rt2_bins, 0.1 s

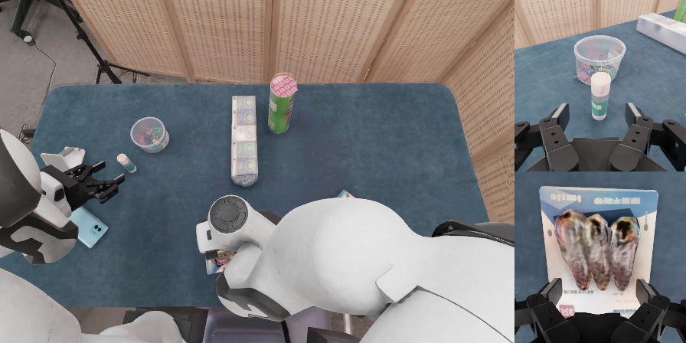R 273 74 20, 1 -1 -100, 93 35 0, 85. L 403 469 76, 78 -32 -54, -38 -93 0, 65. Camera 152 3 862, 37 7 -93, 15 -99 -1

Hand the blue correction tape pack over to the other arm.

0 128 128 128 128 128 128 1 128 128 128 128 128 128 60
